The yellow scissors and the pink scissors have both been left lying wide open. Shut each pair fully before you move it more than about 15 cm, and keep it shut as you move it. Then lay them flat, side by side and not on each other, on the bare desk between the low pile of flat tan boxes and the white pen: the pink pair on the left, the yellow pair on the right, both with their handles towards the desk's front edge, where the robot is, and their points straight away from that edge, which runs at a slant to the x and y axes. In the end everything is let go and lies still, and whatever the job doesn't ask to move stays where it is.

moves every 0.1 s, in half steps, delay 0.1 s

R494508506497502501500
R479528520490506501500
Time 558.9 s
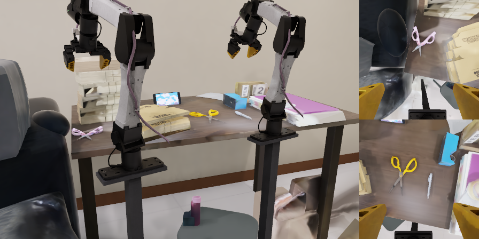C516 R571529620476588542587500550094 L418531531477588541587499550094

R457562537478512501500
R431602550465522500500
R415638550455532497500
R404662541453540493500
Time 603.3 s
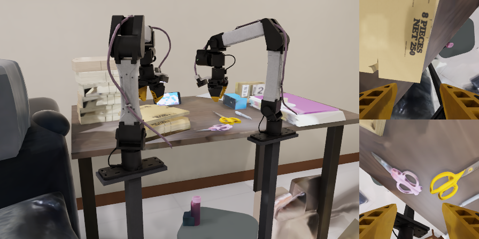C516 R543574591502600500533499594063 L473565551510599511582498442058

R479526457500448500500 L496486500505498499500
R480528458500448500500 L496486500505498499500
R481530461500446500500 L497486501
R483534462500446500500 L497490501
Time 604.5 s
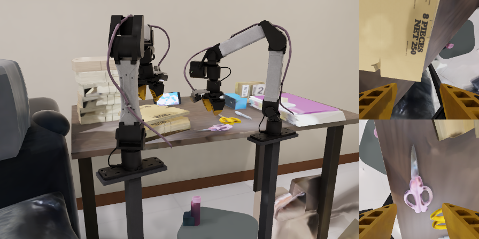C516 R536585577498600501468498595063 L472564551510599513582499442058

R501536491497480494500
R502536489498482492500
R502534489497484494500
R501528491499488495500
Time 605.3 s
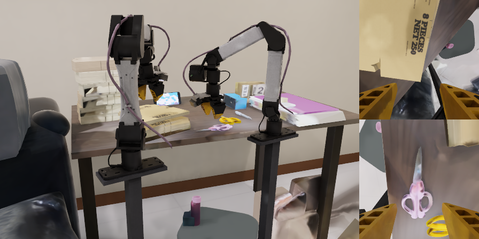C516 R536589576498600501457498590063 L472564551510599513582499442058

R503518495499496495500
R503514495499498495500
R501508498
R500504500
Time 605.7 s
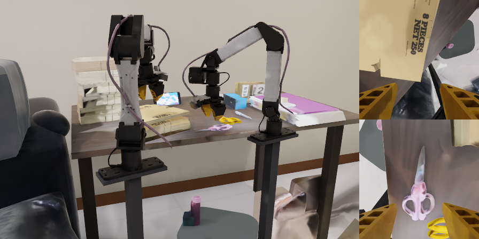C516 R536591576500600501456500590063 L472564551510599513582499442058

hold
hold
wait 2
R494518499500500500488
R486534496500498500488
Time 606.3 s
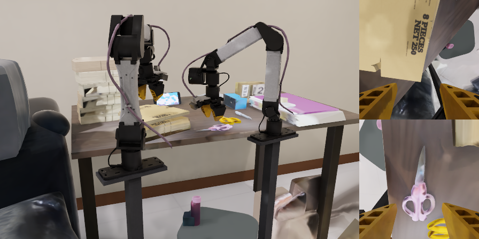C516 R536591576500600501456499590060 L472564551510599513582499442058

R491530495499500497495
R499528497
R498526499
R500530500
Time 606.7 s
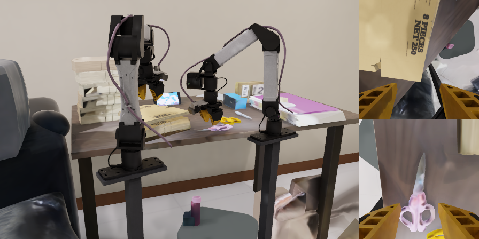C516 R534597575500600501455500589052 L472564551510599513582499442058

R503522499
R503516499
R502514501
R504516500
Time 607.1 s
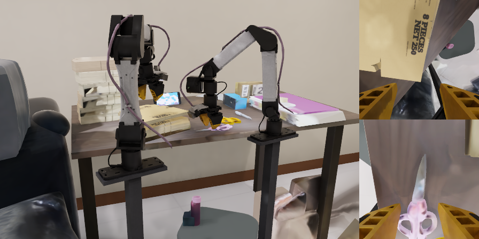C516 R534601575500600500454500589052 L472564551510599513582499442058

R504516500
R504516500
R503514502
R503510502
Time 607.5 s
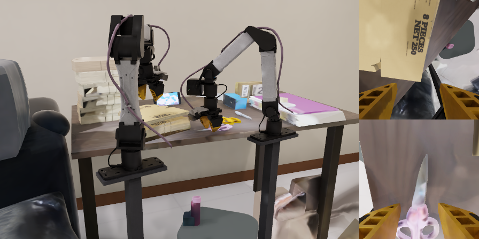C516 R534603575500600500454500589052 L472564551510599513582499442058

R502504504
R502502504
R503502502
R501502503
R502502504
R502502504
R501502503
R504500505500502500486
R506498506500502500486
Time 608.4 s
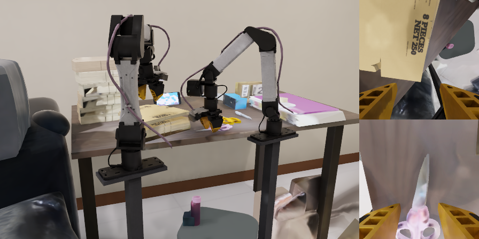C516 R534604575500600501454500589048 L472564551510599513582499442058

R507498504500502500460
R506498501498500499461
R506498501498500499474
R505498503498500499474
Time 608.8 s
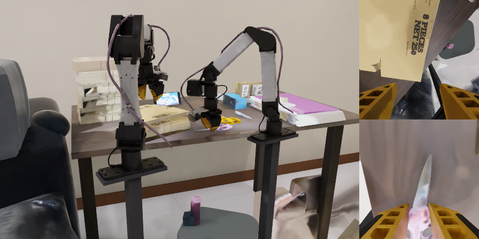C516 R534604575500600501454499589026 L472564551510599513582499442058

R506498501498502499474
R503498502
hold
hold
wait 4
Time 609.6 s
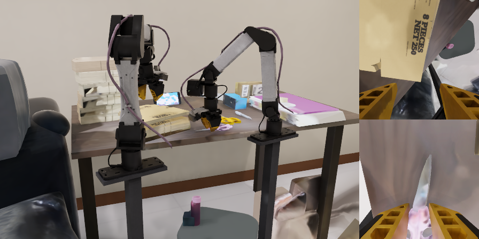C516 R534604575500600501454500589026 L472564551510599513582499442058

R500476500
R500454500
R489414510
R469378526506500513490
R458386540506512517490
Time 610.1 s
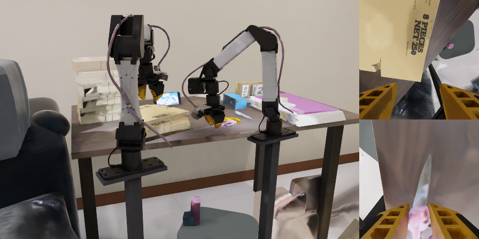C516 R539598575508600498455505589026 L472564551510599513582499442058

R461412547507526516490
R472444544506538510490
R478460538505546507490
R479472536504550505490
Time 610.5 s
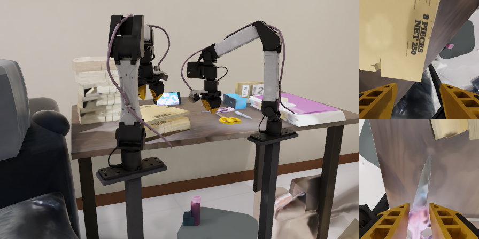C516 R535585582502600500467501594026 L472564551510599513582499442058

R479478536502554504490
R479482539501554503490
R479484539502556504490
R479486539502556504490
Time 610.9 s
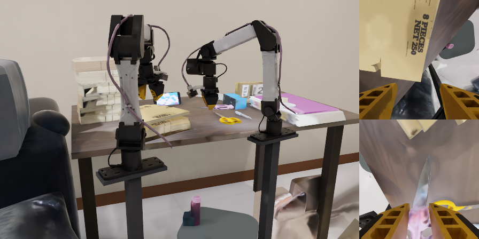C516 R534582588502600500492500600026 L472564551510599513582499442058

R480486537502556504490
R479488539502556501490
R479490539502556501490
R478492541502556504490
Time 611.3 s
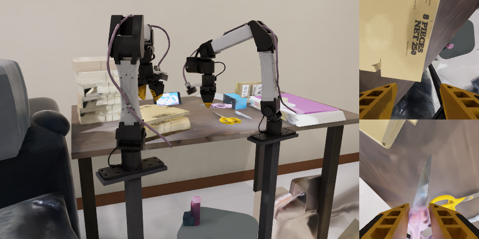C516 R533582593502600500519500598026 L472564551510599513582499442058

R481492540502556504490
R481492540502558504490
R479494539503558502490
R479498539502556501490
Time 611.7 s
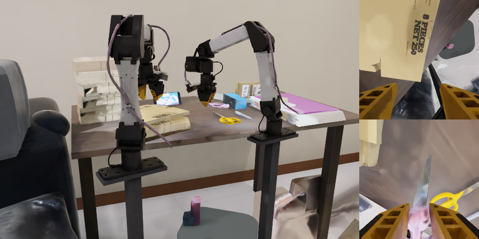C516 R532582600502600500545499589026 L472564551510599513582499442058

R481498540502556501490
R481500540503558502490
R481502540503558502490
R481504540502558504490
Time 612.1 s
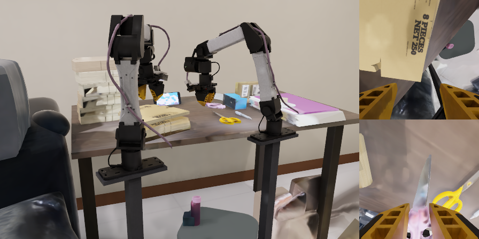C516 R531583605503600500567499574026 L472564551510599513582499442058

R480508542502558504490
R478518545503556502490
R476526549505554503490
R475544543504538505490
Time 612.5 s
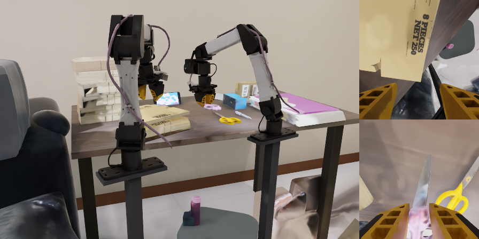C516 R531586610504600498585497553026 L472564551510599513582499442058

R480550535504524505490
R484552523503512502490
R493550512500506500490
R496544507
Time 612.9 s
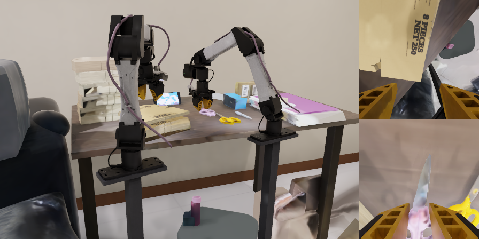C516 R529593616501600500591499542026 L472564551510599513582499442058

R497538505
R495532504
R495530501
R495528501
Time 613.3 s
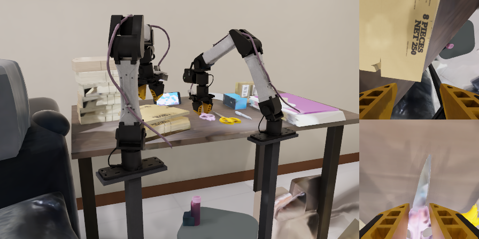C516 R529598616502600500591498542026 L472564551510599513582499442058

R495526501
R495526501
R495526501
R496520500
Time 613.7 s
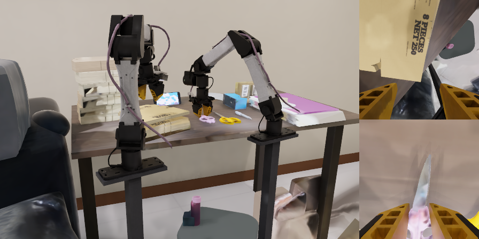C516 R529601616502600500591498542026 L472564551510599513582499442058

R496514500
R495510501
R494510503
R494510503
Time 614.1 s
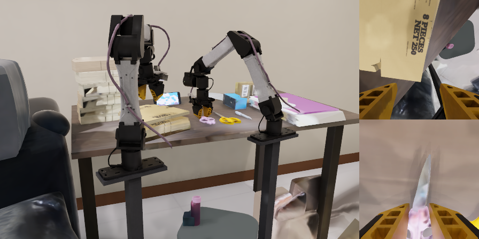C516 R529602616502600500591498542026 L472564551510599513582499442058

R495508501
R496504500
R496500500
R496498500
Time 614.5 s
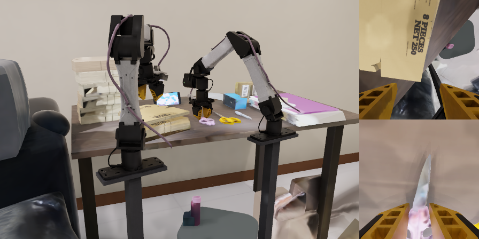C516 R529603616502600500591498541026 L472564551510599513582499442058

hold
hold
R499500502500500500532
R499500502500500500532
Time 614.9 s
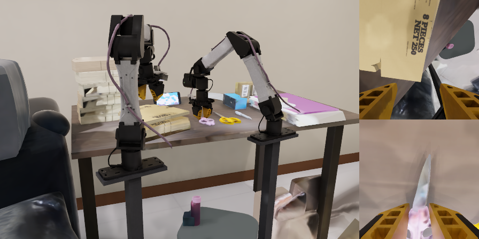C516 R529603616502600500591498541029 L472564551510599513582499442058

R499498502500500500525
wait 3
R497498501
R497474501
R499452502
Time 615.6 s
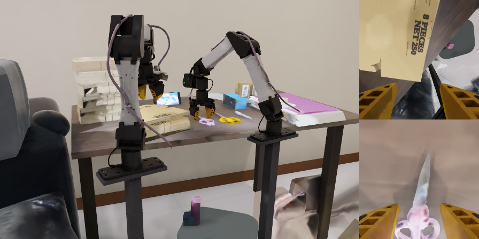C516 R529603617502600500591498541057 L472564551510599513582499442058

R509416493
R518388485
R531368472508500507500
R536362466512500512500
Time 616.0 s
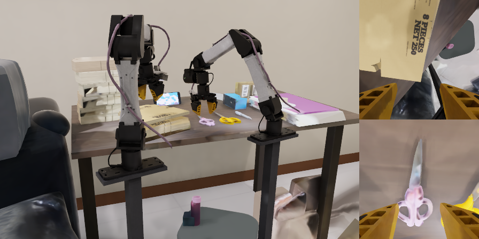C516 R532594614507600496591496541057 L472564551510599513582499442058

R539386465510500511500
R537416468508500507500
R527456478
R518478485
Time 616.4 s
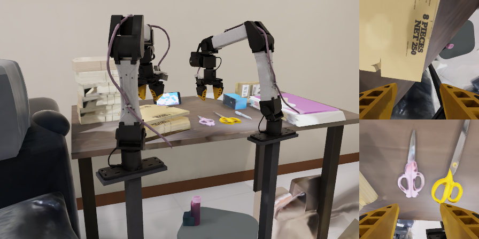C516 R537577609502600500591498540057 L472564551510599513582499442058

R513490489
R513490489
R513490489
R513490489
R510490492
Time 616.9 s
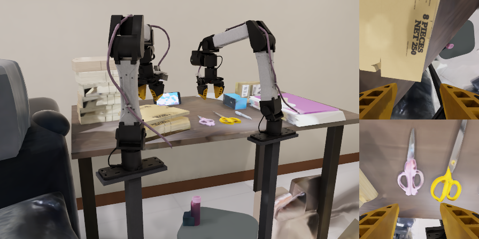C516 R538576609502600500591498540057 L472564551510599513582499442058

R506494497
R504498498
hold
hold
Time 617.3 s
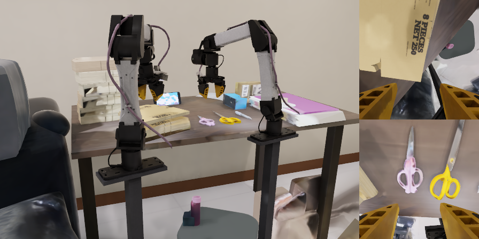C516 R538575608501600501591499540057 L472564551510599513582499442058

hold
hold
hold
hold
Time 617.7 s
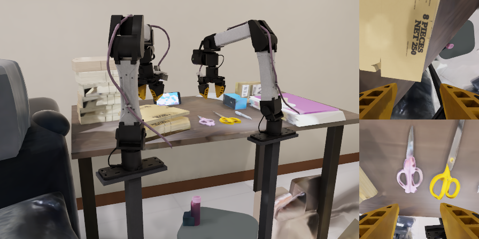C516 R539575608501600500591498540057 L472564551510599513582499442058

hold
hold
hold
hold
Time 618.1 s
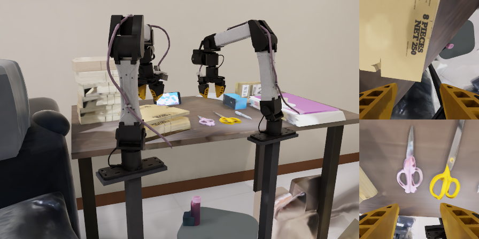C516 R539575608501600500591498540057 L472564551510599513582499442058

hold
hold
hold
hold
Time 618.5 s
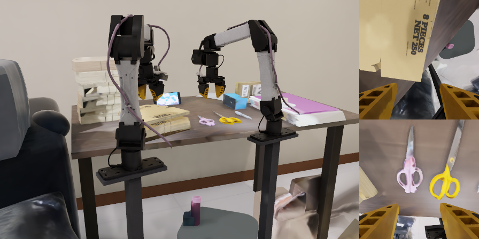C516 R539575608501600500591498540057 L472564551510599513582499442058

done
